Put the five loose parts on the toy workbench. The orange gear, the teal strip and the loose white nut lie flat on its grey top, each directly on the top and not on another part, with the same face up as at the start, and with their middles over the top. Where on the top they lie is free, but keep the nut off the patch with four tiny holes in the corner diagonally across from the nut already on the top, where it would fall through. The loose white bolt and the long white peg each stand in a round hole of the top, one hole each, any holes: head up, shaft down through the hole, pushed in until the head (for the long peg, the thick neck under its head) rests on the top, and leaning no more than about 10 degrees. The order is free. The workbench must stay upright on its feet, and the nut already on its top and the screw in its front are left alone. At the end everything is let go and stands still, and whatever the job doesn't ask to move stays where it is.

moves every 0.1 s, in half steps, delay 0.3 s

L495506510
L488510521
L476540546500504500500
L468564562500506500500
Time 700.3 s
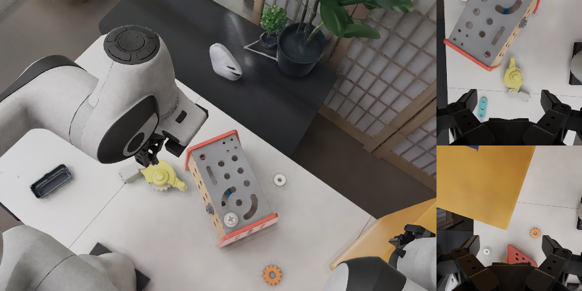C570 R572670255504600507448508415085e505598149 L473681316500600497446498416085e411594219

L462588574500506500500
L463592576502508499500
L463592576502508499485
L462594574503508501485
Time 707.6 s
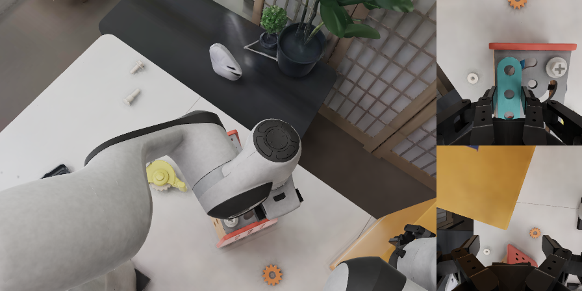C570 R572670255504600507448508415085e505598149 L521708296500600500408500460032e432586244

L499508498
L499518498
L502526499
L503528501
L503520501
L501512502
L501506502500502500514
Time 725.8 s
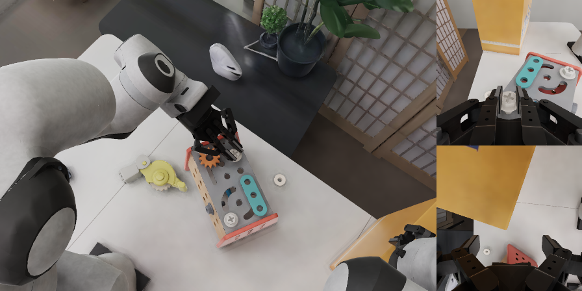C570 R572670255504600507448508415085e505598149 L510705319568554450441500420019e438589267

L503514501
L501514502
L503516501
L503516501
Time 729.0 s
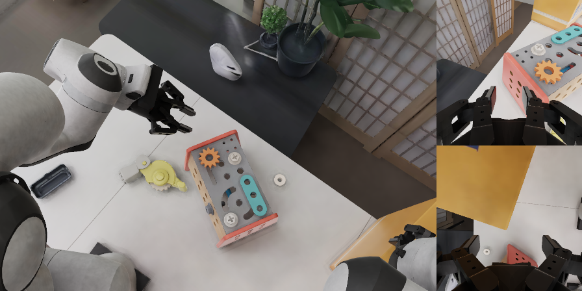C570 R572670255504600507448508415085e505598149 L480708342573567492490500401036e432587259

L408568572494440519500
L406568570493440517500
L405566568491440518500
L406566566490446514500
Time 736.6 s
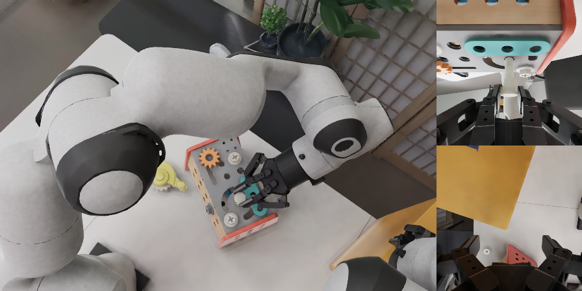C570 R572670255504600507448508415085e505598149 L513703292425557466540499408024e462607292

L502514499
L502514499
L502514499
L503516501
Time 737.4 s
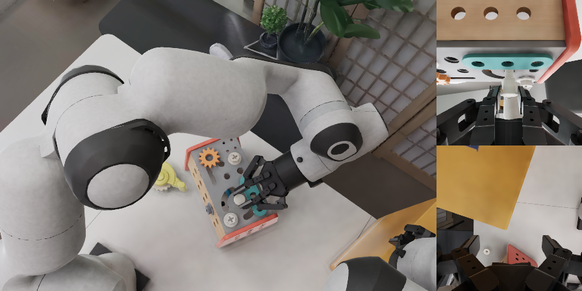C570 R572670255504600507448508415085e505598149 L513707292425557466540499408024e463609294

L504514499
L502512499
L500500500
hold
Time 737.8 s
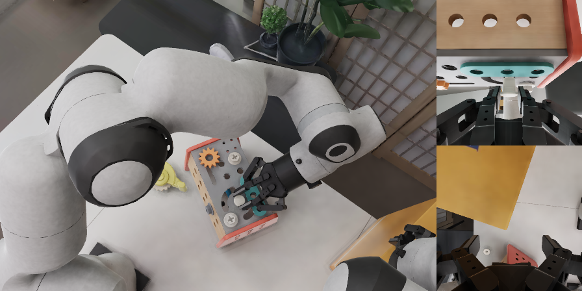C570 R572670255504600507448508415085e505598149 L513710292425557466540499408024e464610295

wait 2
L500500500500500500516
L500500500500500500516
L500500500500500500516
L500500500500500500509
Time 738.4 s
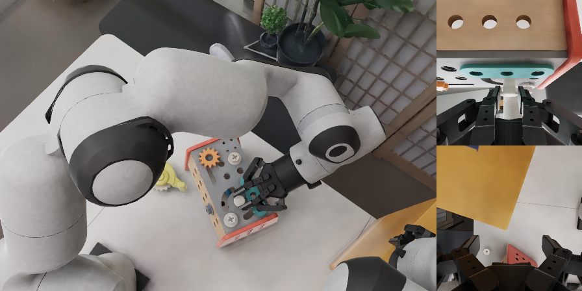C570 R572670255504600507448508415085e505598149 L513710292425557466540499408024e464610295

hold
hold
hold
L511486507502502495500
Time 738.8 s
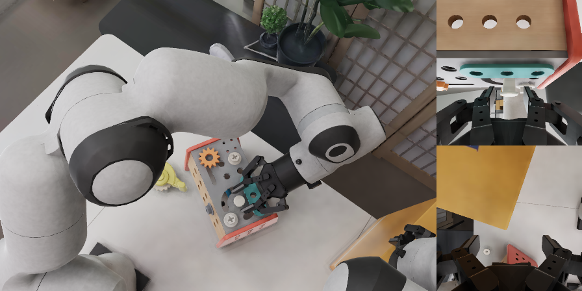C570 R572670255504600507448508415085e505598149 L513710292425557466540499408040e463610294

L522470514504502492500
L555470543510508473500
L579484564516512459500
L590528573520514449505
L582558567519516449505
L571598552515516446507e484488495
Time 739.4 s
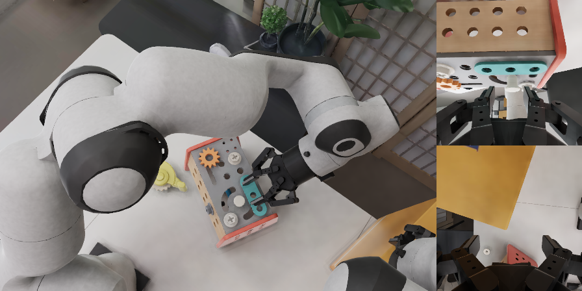C570 R572670255504600507448508415085e505598149 L521706298433569473536499407040e462608292

L557610542515516444500e480490498
L535616528515516444505
L522616516513516445500
L509588508507510459500
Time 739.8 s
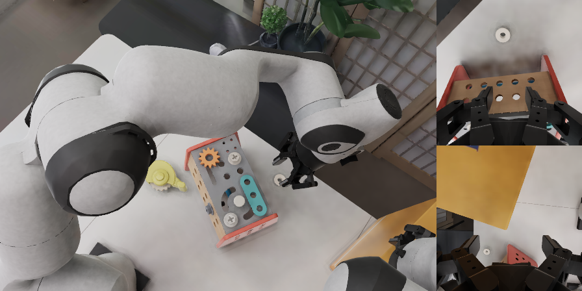C570 R572670255504600507448508415085e505598149 L540722312468594492524499403049e458606292

L504562505505506471500
L508524506504504488500
L504506501e508498493
Le509496490
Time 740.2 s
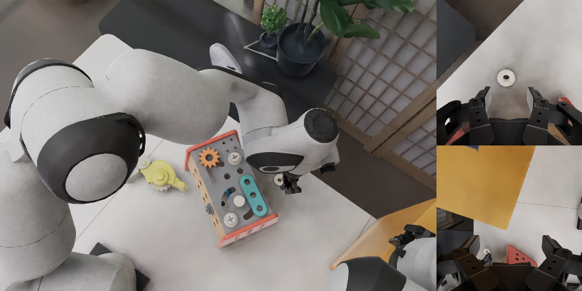C570 R572670255504600507448508415085e505598149 L543741314498600499515499401049e454605294

L503498503
hold
hold
hold
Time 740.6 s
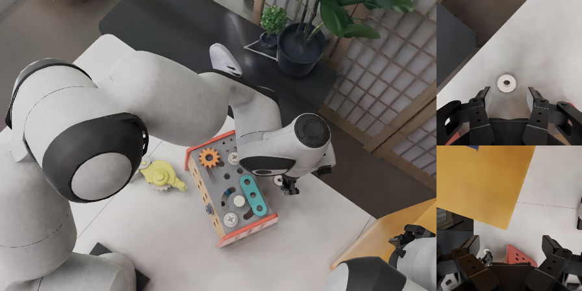C570 R572670255504600507448508415085e505598149 L544742314500600500514500401049e455606294

hold
hold
L499512503
L499522503
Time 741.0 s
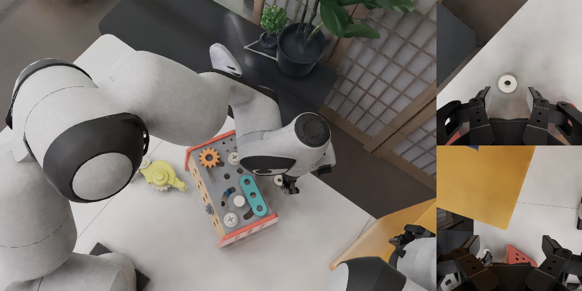C570 R572670255504600507448508415085e505598149 L544742314500600500514500401049e455606294

L501534504
L503538503
L503534503
L503530501
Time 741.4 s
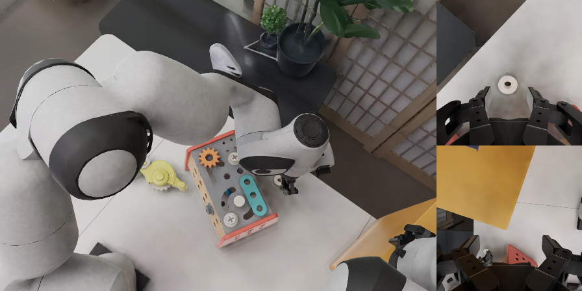C570 R572670255504600507448508415085e505598149 L543745314500600500514500401049e456607296

L501516504
L501510502
L501504502500500500460
L500502500500500500460
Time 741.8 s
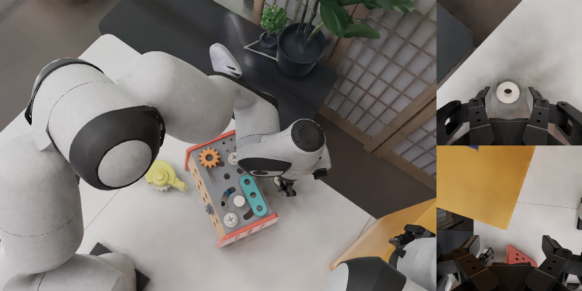C570 R572670255504600507448508415085e505598149 L544752315500600500514500401049e459611299

L503500501500500500460
L501500502500500500463
L500500500500500500470
L499500498500500500470
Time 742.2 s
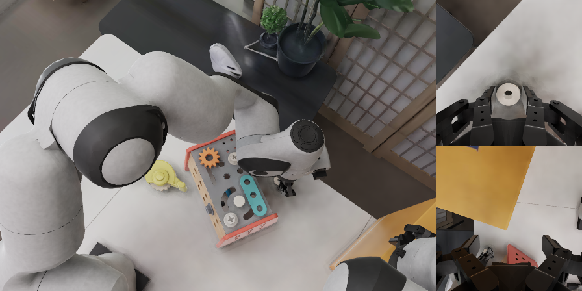C570 R572670255504600507448508415085e505598149 L544753315500600500514500401034e459612300

L500500500500500500470
hold
L500480500
L498458501
L493416498501504502490
L488392496501508502490
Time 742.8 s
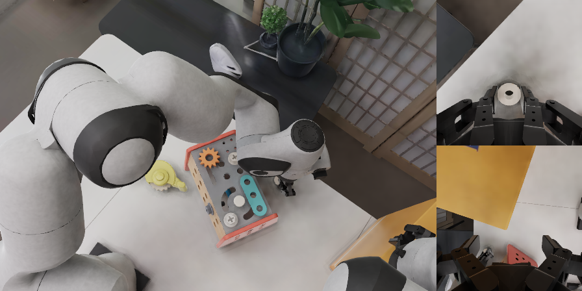C570 R572670255504600507448508415085e505598149 L544752315500600500514500401030e458611299

L478376493500512500490
L468378494500512500490
L453392493498510501490e465430368
L450404490498510501490e492440329
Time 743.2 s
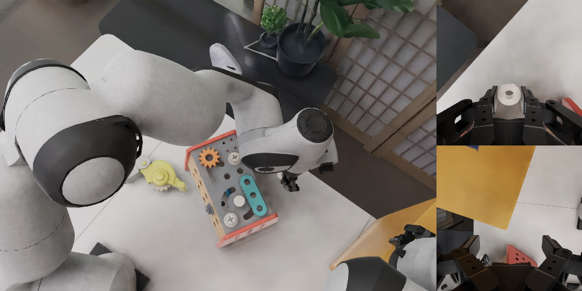C570 R572670255504600507448508415085e505598149 L543732315500600501508501400030e452601287

L443426488500508500490
L459460491
L455466492499506498490
L427468485497510497490
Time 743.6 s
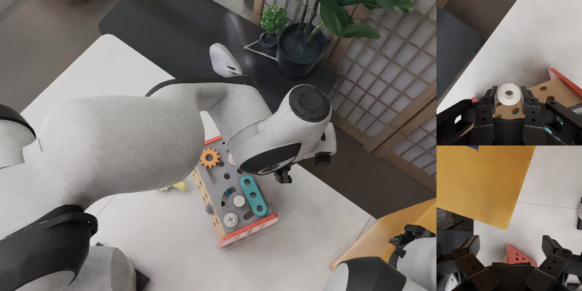C570 R572670255504600507448508415085e505598149 L535713314500600500502500400030e447590264

L387460484499510498490
L389484453502512499490
L404506442499512498490
L436520456499506498490
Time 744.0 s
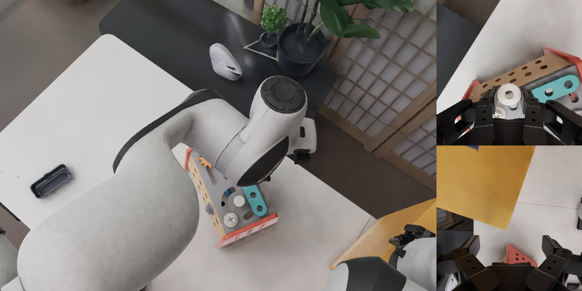C570 R572670255504600507448508415085e505598149 L521705312500600500496500400030e448590236

L464520468501504497490
L495512487
hold
L501496502
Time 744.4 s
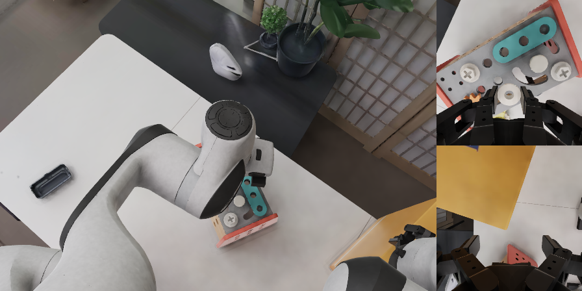C570 R572670255504600507448508415085e505598149 L503707302499600500490500401030e441594215

hold
hold
L500506500
L498516501
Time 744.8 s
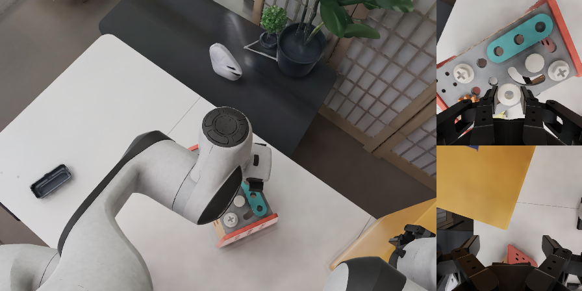C570 R572670255504600507448508415085e505598149 L503708302500600500489500401030e440594214

L500524500
L501526502
L503518503
L503512503
L503506501500500500515
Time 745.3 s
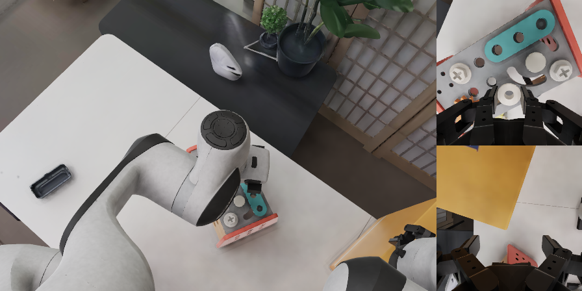C570 R572670255504600507448508415085e505598149 L502712301500600500489500401030e441594215

L502502499500498500515
L501502502500498500515
L501502502500500500508
L501500502
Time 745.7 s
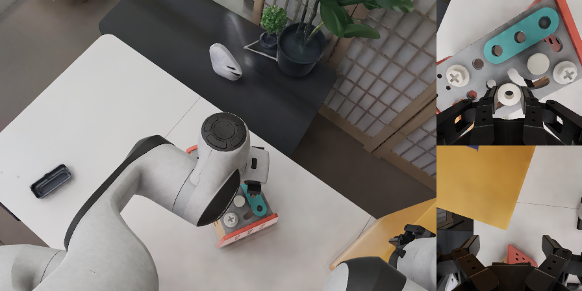C570 R572670255504600507448508415085e505598149 L502713302500600500489500401037e442593217

L502500499
hold
L500482500
L500462500
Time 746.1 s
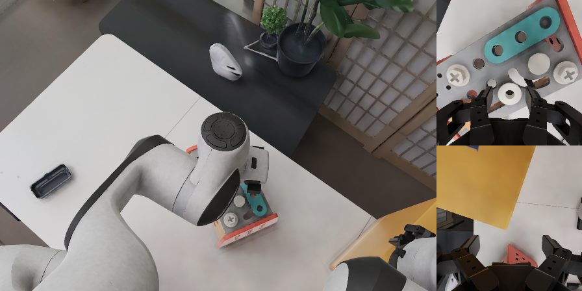C570 R572670255504600507448508415085e505598149 L502713302500600500489500401045e441593216

L500420500500500500517
L499394496501500502517
L497388497501500502536
L497402497499500503528
L496440499498500501519
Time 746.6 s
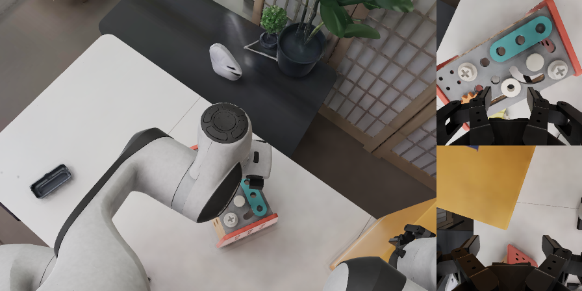C570 R572670255504600507448508415085e505598149 L503702302500600500489500401053e439595212

L496464499500500500511
L495490498
L496496495
L497500497
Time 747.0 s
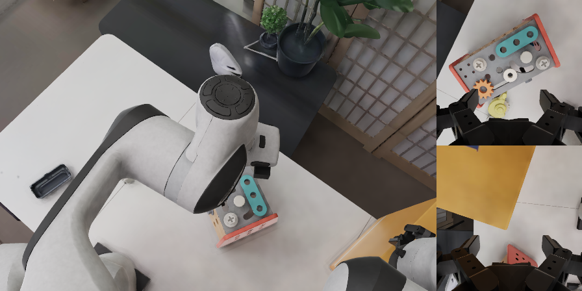C570 R572670255504600507448508415085e505598149 L503685302500600500489500401083e436598205

hold
hold
hold
hold
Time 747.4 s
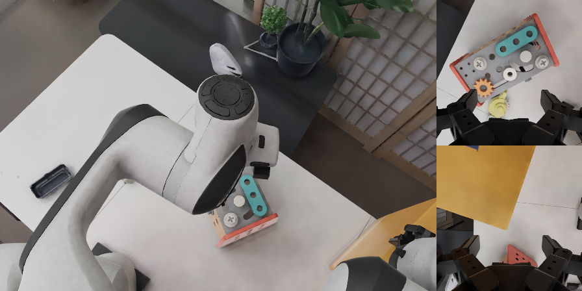C570 R572670255504600507448508415085e505598149 L503684302500600500489500401085e436599204

hold
hold
hold
hold
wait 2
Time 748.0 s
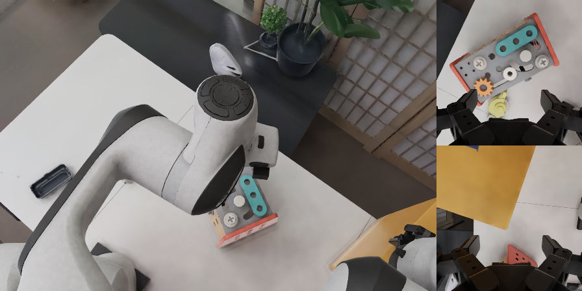C570 R572670255504600507448508415085e505598149 L502684302500600500489500401085e435599204

hold
hold
hold
hold
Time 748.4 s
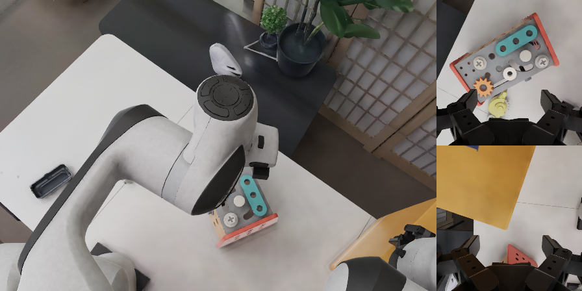C570 R572670255504600507448508415085e505598149 L502684302500600500489500401085e435599204

done
